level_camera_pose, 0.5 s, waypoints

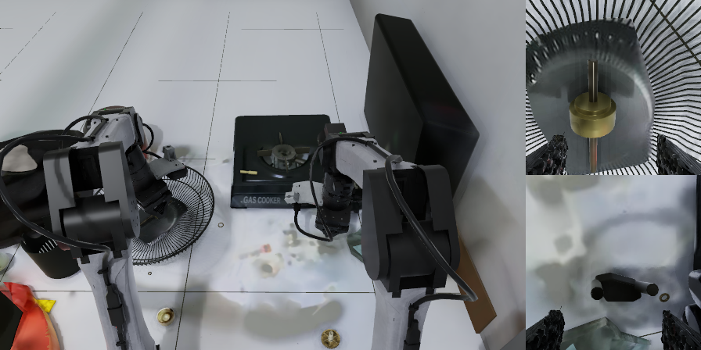R 152 689 529, 4 99 13, 20 -14 97, 63. L -246 681 563, 10 99 5, 71 -4 -70, 58. Camera 745, 0 72 70, 100 0 0
R538672382504599513520486597063 L438670391510599505571496430058

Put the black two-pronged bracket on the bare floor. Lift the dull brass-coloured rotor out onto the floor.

R538680384504599515519484597062 L437678393510599509571499429058
